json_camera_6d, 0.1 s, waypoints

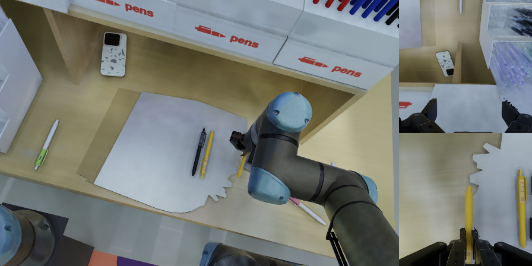R 128 53 876, -12 29 95, -93 -38 0, 9. L -338 -251 534, -3 -10 99, -97 -25 -6, 87. Camera 866, 15 -38 -91
{"right": {"position": [0.128, 0.053, 0.876], "rotation": [-0.359, 0.879, -0.313, -0.926, -0.378, 0.002], "gripper": 0.009}, "left": {"position": [-0.338, -0.251, 0.534], "rotation": [-0.253, 0.963, 0.088, -0.967, -0.249, -0.056], "gripper": 0.087}}

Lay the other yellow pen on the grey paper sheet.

{"right": {"position": [0.067, 0.052, 0.878], "rotation": [-0.264, 0.913, -0.311, -0.957, -0.289, -0.036], "gripper": 0.000}, "left": {"position": [-0.338, -0.251, 0.534], "rotation": [-0.253, 0.963, 0.088, -0.967, -0.249, -0.056], "gripper": 0.088}}
